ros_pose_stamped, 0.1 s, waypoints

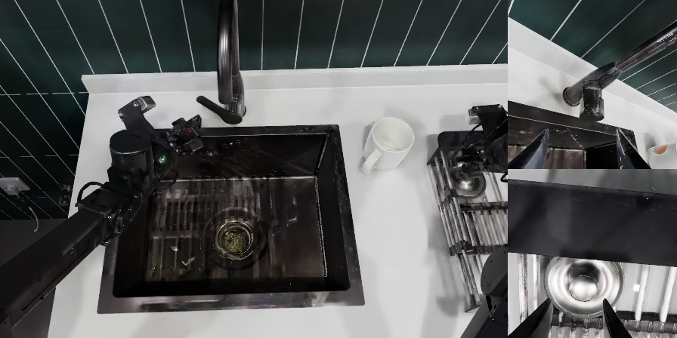R 448 -487 75, 23 3 -97, 7 -100 -1, 41. L 521 81 147, 86 -39 -34, -7 -73 68, 55. Camera 67 -28 829, 46 -2 -89, -4 -100 0
right_pose: {position: {x: 0.4476, y: -0.4870, z: 0.0750}, orientation: {x: -0.993, y: -0.034, z: -0.114, w: 0.009}}
right_gripper: {position: 0.0407}
left_pose: {position: {x: 0.5214, y: 0.0807, z: 0.1471}, orientation: {x: 0.803, y: 0.153, z: 0.469, w: 0.334}}
left_gripper: {position: 0.0551}

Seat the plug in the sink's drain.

right_pose: {position: {x: 0.4476, y: -0.4867, z: 0.0583}, orientation: {x: -0.994, y: -0.032, z: -0.109, w: 0.010}}
right_gripper: {position: 0.0416}
left_pose: {position: {x: 0.5216, y: 0.0810, z: 0.1474}, orientation: {x: 0.805, y: 0.152, z: 0.468, w: 0.331}}
left_gripper: {position: 0.0553}
